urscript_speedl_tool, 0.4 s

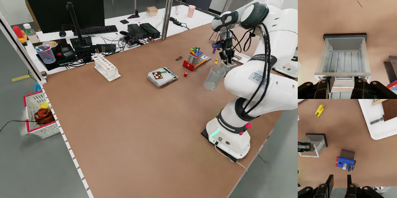R 821 403 1062, 4 88 -47, 92 16 37, 30. L 666 576 932, 24 78 -58, 91 3 41, 40. Camera 672, 6 75 66, 100 -8 0

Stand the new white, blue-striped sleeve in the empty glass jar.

speedl(in_tool([0.047, 0.044, 0.057, -0.23, 0.32, 0.54]), a=5) # right
rq_move(170) # right
speedl(in_tool([-0.022, -0.002, -0.045, 0.00, 0.00, 0.00]), a=5) # left
rq_move(141) # left
